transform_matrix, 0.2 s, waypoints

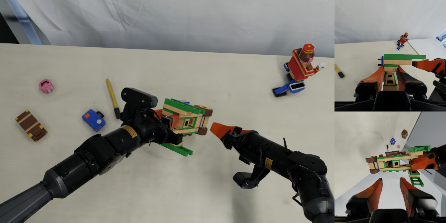R 315 -161 254, 59 70 -40, -22 62 75, 47. L 336 -29 277, 64 -56 -52, -47 -82 31, 31. Camera -17 -42 989, 46 2 -89, 4 -100 0
right matrix: -0.775 -0.223 0.591 0.315 0.352 0.624 0.698 -0.161 -0.524 0.749 -0.405 0.254; gripper: 0.047
left matrix: 0.605 -0.473 0.640 0.336 -0.049 -0.825 -0.563 -0.029 0.794 0.309 -0.523 0.277; gripper: 0.031

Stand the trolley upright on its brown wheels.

right matrix: -0.752 -0.110 0.650 0.341 0.470 0.602 0.646 -0.171 -0.462 0.791 -0.401 0.261; gripper: 0.046
left matrix: 0.662 -0.430 0.614 0.334 -0.103 -0.864 -0.493 -0.008 0.742 0.263 -0.617 0.286; gripper: 0.000
